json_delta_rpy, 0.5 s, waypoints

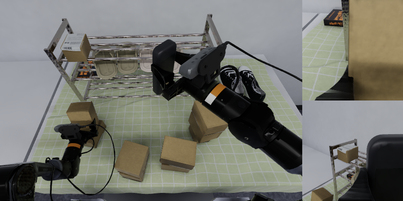R 298 -19 484, 73 68 1, 68 -73 -1, 62. L 332 325 117, 96 7 -28, 7 -100 0, 79. Camera -5 7 749, 58 3 -82, 0 -100 -3

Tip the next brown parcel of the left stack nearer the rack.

{"right": {"position": {"x": -0.3, "y": -0.4, "z": -0.8}, "rotation": {"roll": -0.1, "pitch": 0.0, "yaw": 0.0}, "grip": 0.21}, "left": {"position": {"x": -15.7, "y": 0.9, "z": -13.6}, "rotation": {"roll": -0.1, "pitch": 1.7, "yaw": 0.3}, "grip": 0.77}}
